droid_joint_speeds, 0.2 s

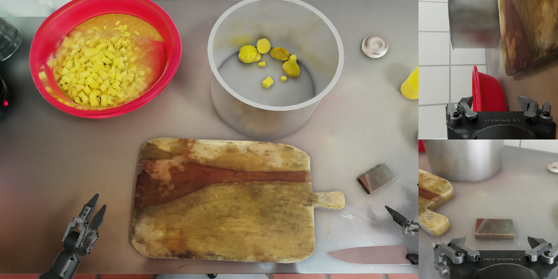R joints -152 35 87 108 52 0 -40, 307 -455 57, 70 42 -57, 51 -86 0, 101. L joints 150 -56 -51 -132 63 -4 -25, 282 255 99, 92 -35 -17, -16 6 -99, 75. Camera 152 1 873, 34 1 -94, 0 -100 -1

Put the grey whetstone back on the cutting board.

[0.04, -0.03, -0.05, 0.00, 0.00, 0.01, 0.04, 0.00, 0.00, 0.00, 0.00, 0.00, 0.00, 0.00, 0.00, 0.25]
